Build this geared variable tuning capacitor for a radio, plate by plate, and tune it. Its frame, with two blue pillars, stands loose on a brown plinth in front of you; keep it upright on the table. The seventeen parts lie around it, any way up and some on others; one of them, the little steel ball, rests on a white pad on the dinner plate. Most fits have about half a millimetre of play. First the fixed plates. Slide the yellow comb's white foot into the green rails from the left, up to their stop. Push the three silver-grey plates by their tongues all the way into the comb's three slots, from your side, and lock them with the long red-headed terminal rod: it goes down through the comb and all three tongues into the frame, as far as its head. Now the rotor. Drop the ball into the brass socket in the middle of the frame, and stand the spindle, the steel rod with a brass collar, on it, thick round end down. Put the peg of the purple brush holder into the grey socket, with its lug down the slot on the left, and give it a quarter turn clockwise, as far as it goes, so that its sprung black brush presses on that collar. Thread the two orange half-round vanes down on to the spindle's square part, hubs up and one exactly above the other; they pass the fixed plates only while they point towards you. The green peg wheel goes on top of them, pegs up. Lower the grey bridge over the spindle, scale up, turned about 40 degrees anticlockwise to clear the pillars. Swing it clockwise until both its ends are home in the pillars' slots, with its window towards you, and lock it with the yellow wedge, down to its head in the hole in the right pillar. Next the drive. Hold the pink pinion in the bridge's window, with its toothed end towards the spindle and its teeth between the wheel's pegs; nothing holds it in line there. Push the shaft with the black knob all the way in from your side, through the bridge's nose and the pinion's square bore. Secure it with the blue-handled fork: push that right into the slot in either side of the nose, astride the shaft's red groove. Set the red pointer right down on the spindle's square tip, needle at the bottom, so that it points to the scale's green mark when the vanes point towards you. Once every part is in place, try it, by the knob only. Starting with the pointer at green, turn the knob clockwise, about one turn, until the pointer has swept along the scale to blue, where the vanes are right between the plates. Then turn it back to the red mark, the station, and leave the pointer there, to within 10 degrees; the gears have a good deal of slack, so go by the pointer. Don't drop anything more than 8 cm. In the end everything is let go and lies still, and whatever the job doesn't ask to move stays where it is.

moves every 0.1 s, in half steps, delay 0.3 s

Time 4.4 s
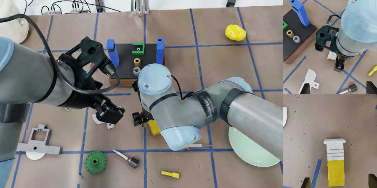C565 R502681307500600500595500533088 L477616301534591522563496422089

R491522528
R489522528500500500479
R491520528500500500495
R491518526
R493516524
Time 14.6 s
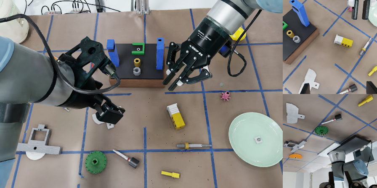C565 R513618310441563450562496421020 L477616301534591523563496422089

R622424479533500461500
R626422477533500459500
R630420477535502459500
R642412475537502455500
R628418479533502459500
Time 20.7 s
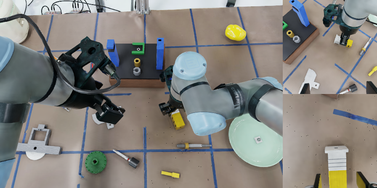C565 R524685317500600499595501532058 L477616301534591523563496422089

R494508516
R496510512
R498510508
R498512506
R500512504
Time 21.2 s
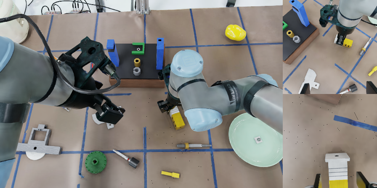C565 R523687320500600499595501532058 L477616301534591523563496422089

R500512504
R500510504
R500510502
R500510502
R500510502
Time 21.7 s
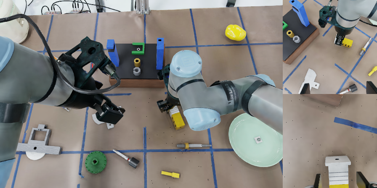C565 R522689321500600499595501532058 L477616301534591523563496422089

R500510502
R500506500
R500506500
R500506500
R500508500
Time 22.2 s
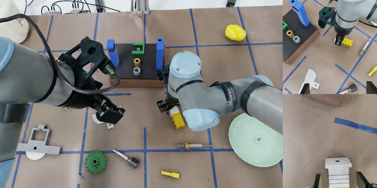C565 R522691321500600499595501532058 L477616301534591523563496422089

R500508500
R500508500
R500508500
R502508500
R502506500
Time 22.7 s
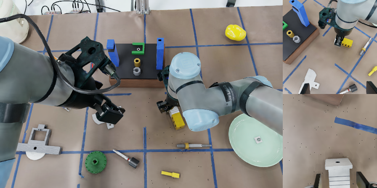C565 R522692321500600499595501532058 L477616301534591523563496422089

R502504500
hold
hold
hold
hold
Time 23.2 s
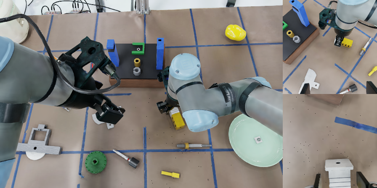C565 R522693321500600499595501532058 L477616301534591523563496422089

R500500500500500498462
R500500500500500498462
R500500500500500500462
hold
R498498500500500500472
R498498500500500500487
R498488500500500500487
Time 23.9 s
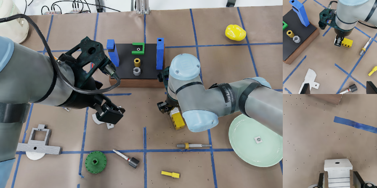C565 R523693321500600499595500531040 L477616301534591523563496422089

R498476502500500500487
R490446500498502500490
R482418498496506502490
R448402489486516504490
R416392480476524507490
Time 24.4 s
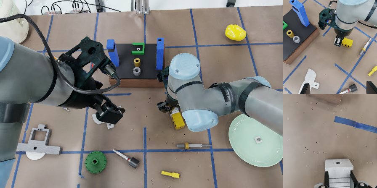C565 R522692321500600499595500531033 L477616301534591523563496422089

R383390470466532509490
R361388465460538511490
R387414472466530509490
R397424472464534509490
R407428476462534509490
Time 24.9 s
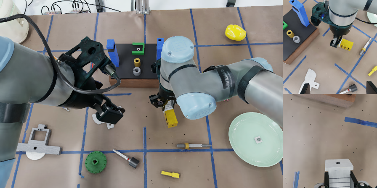C565 R513678319497599490597505523033 L477616301534591523563496422089

R432436481458538511490
R452440485454542511490
R470448491452544513490
R486452494452546513490
R492454498450546513490
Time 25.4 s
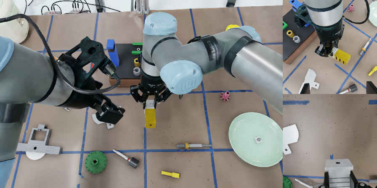C565 R498666315489595472599513503033 L477616301534591523563496422089

R496454498450546513490
R498456500450546513490
R498456500450546513490
R498456500450546513490
R498456502450546513490
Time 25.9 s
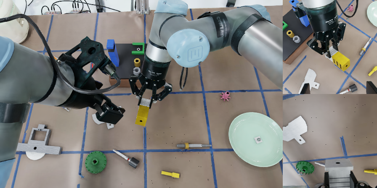C565 R495659314474584453596516476033 L477616301534591523563496422089

R498456502450546513490
R498456502450546513490
R498454502452546511490
R498454502452546511490
R498456504452546511490
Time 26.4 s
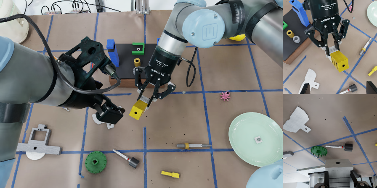C565 R494652314456568442586513450033 L477616301534591523563496422089

R498456504452546513490
R500466502458538511490
R500472502466532509490
R500482502478522506490
R502490502486514504490
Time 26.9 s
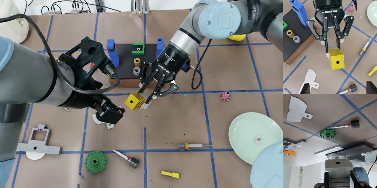C565 R494645314438550440571503429033 L477616301534591523563496422089

R502494502494508502490
hold
hold
hold
hold
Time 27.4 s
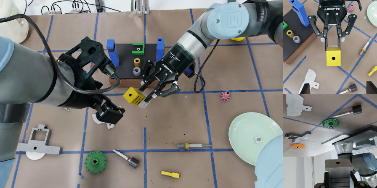C565 R493643314430541442563496422033 L477616301534591523563496422089

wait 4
L506506506500502500461
L514514512500502500461
L522520518500502500461
L520518516
L522520520500500498472
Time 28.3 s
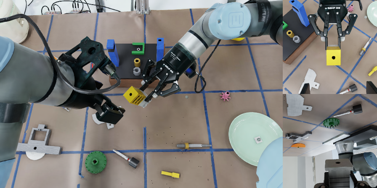C565 R494642314429541442562496421033 L477617301534591522563496422089

L522520522500500498486
L526524523
L526526523
L522520520
L520520518
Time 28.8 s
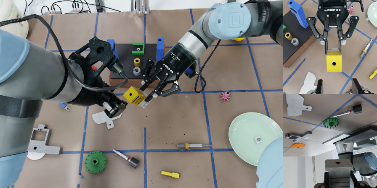C565 R494642314429541442562496422033 L480620304535591522562495422050

L520520518
L518520518502502500500
L518520516
L516520516
L514518512
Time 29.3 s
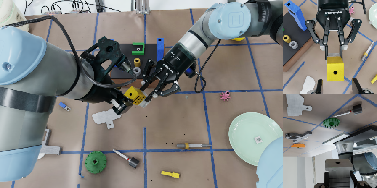C565 R494642314429541442562496422033 L483623306535591522562495422050

L512518510
L510518506
L508518506
L508518504
L506518504
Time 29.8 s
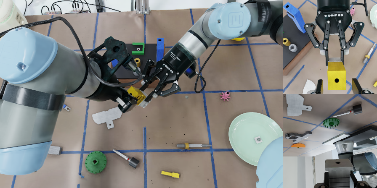C565 R494642314429541442562496422033 L486626309536591523561496421050

L506516504
L506516502
L504514502
L504512502
L502510502
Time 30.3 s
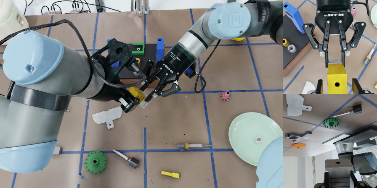C565 R494642314429541442562496422033 L487628309536591523561496421050

L502510502
L502510502
L504510502
L504510502
L504510502
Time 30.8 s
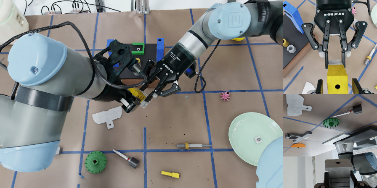C565 R494642314429541442562496422033 L487629310536591523561496421050

L504510502
L502510502
L502510502
L502510500
L502508500
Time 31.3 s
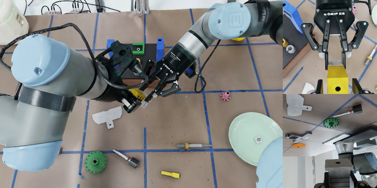C565 R494642314429541442562496422033 L488631310536591523561496421050

L502506500
L502504500
hold
hold
hold
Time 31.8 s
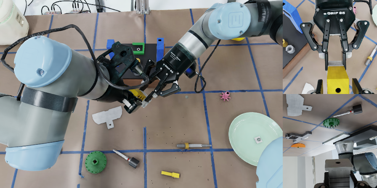C565 R494642314429541442562496422033 L488632310536591523561496421050

hold
L500500500500500498470
L500500500500500498470
L500500500500500498470
hold
L498498500500500500481
L500498500500500500488
L500498500500500500488
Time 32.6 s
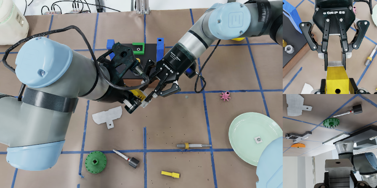C565 R494642314429541442562496422033 L488632310536591522561495421036

L500498500500500500488
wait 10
R500500500500498500514
R500500500500498500510
R500500500500500500510
R500502500500500500510
R500502500500500500509
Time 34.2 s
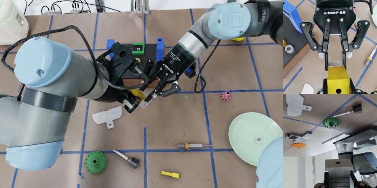C565 R494642314429541442562496422033 L488632310536591522561495421033

hold
hold
hold
hold
hold
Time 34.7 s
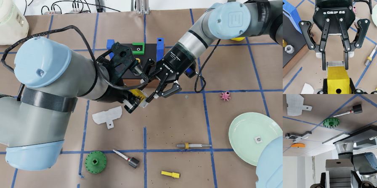C565 R494642314429541442562496422043 L488632310536591522561495421033

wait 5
R508494508
R516490514
R516490514
R522486520
R526484521
R531482525
R535480527
R528484521
R550470519506500492500
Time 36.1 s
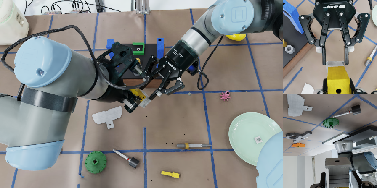C565 R496641316430540442562496422043 L488632310536591522561495421033

R574456518514500484500
R608436512523500472500
R634418505531500461500
R652406499537500455500
R622426497531500463500
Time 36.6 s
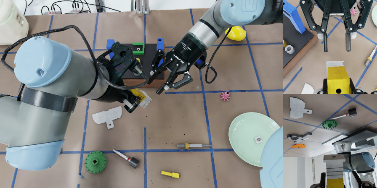C565 R503637319431543442562496422043 L488632310536591522561495421033

R628422495533500461500
R632420495533502459500
R644412493537502455500
R630420493533502461500
R610430496529502467500
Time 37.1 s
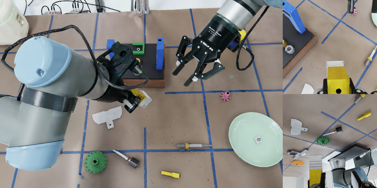C565 R522626319442565451562496422043 L488632310536590522561495421033

R574452496520500478500
R546470499512500486500
R526482499508500492500
R514490500
R506492500
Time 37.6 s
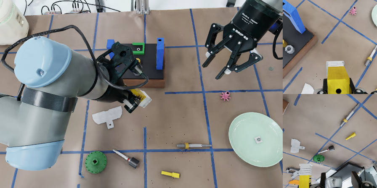C565 R540615318455581463561497421043 L488632310536591522561495421033

R504494500
hold
hold
hold
hold
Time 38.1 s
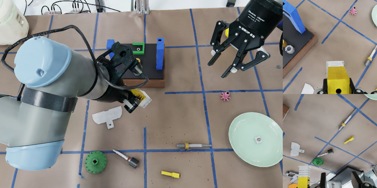C565 R542614318457583465561497421043 L488632310536591522561495421033

hold
L500500508500502502490
L499498530500506506490
L497498566502512512490
L496498610502520518490
L493504652501530526490
L488514688501538530490
L483528716499546536490
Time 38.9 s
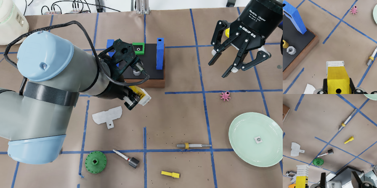C565 R542613318458583465561498421043 L488632314535591522560497420033

L475544735497552538490
L469564743493558540490
L463582741491560538490
L457598729489560536490
L454610711487560534490
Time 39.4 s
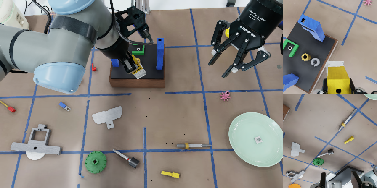C565 R542613318457583465561498421043 L486635342523596516542505409033

L452614685487556530490
L455610655487550526490
L461596621486542520490
L470574587490530514490
L479548554492520508490
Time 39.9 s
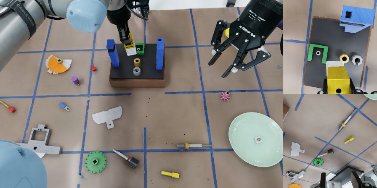C565 R542613318457583465561497421043 L480649375508600506512505401033

L487528530496512504490
L492514516498506502490
L496508508
L498504504
hold
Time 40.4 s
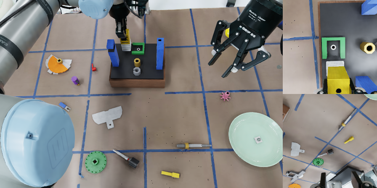C565 R542613318457583465561497421043 L476659388501600500496500400033

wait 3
L500504498
L498508498
L500516498
L500522498
L506522498
L510520498
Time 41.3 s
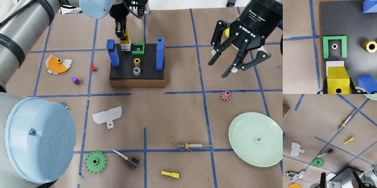C565 R542613318457583465561497421043 L475660389501600500495500400033

L518516498
L524510495
L528506495
L530502497
L532500497
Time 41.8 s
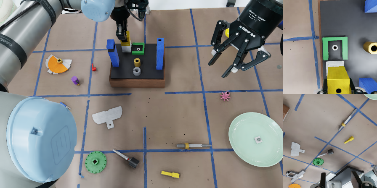C565 R542613318457583465561497421043 L476663389501600500495500400033

L530500497
L526500497
L524500497
L522500498
L522500498
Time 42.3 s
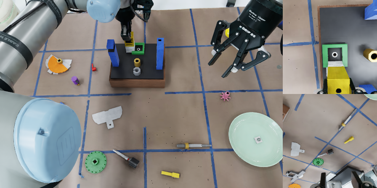C565 R542613318457583465561498421043 L480663388501600500495500400033

L520500500
L520500500
L518500500
L518500498
L514500498
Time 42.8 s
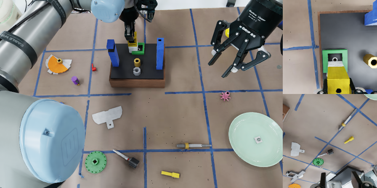C565 R542613318457583465561498421043 L483663388501600500495500400033

L514500498
L512500498
L512500498
L510500500
L510500500
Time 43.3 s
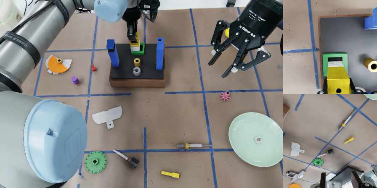C565 R542613318457583465561498421043 L485663388501600500495500400033

L510500500
L510500498
L512500498
L512500498
L514500498
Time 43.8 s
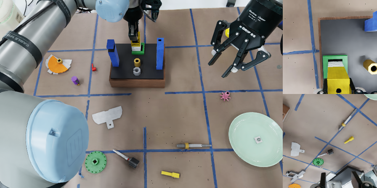C565 R542613318457583465561498421043 L486663388500600500495500400033

L514500498
L514500498
L512500498
L510500498
L508500498
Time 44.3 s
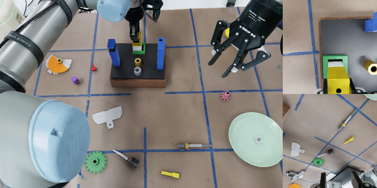C565 R542613318457583465561498421043 L487663388500600500495500400033

L508500498
L506500498
L506500498
L506500498
L506500498
L506500498
L502500498
hold
L498500498
L496500498
L496500498
L496500498
L496500498
hold
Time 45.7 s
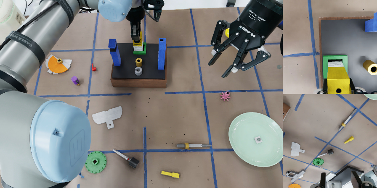C565 R542613318457583465561498421043 L488663388501600500495500400033

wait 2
L502498498
L504498500500502498490
L504498500
L506498500
L508498500
L508500500
L510500500
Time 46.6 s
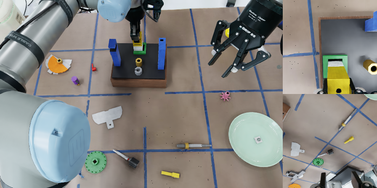C565 R542613318457583465561498421043 L488663388501600500495500400033

L512500500
L512500500
L510498500
L508498500
L508498498
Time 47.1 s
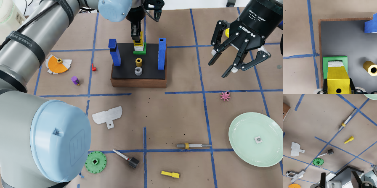C565 R542613318457583465561498421043 L489663388501600500494500400033

L510500498
L510500498
L508500500
L506500500
L506500500
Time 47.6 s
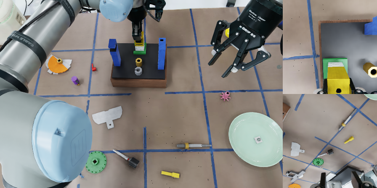C565 R542613318457583465561498421043 L490663388501600500494500400033

L504500500
L504500498
L504500498
L504500498
L504500498
L504500498500500498514
L504500498500500498511
L504500498500500498511
L504500498500500498511
L502498498500500500508
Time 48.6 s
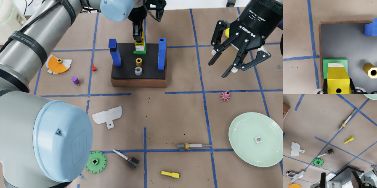C565 R542613318457583465561498421043 L490663388501600500494500400033

hold
hold
hold
hold
hold
